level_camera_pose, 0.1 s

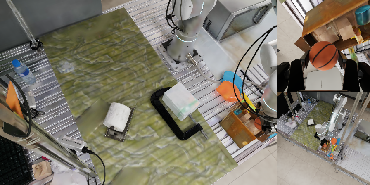R 581 825 275, 37 93 2, -7 1 100, 60. Camera 1003, 4 89 45, 100 -5 0
R645706319537593502493501600060

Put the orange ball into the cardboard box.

R646708319537593503493500600020
